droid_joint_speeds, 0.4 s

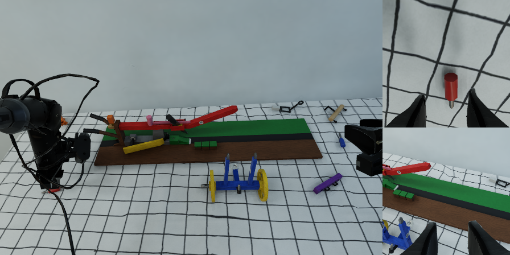R joints 20 40 -41 -1 30 1, 242 -207 288, 85 29 -43, 33 -94 2, 23. L joints 8 109 -71 18 57 73, 342 397 45, -6 27 -96, -97 -25 -1, 29. Camera -9 26 550, 72 3 -70, 0 -100 -5

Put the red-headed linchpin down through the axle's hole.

[0.00, 0.00, 0.00, 0.00, 0.00, 0.00, 0.77, -0.02, 0.00, 0.01, 0.03, -0.01, -0.01, 0.70]
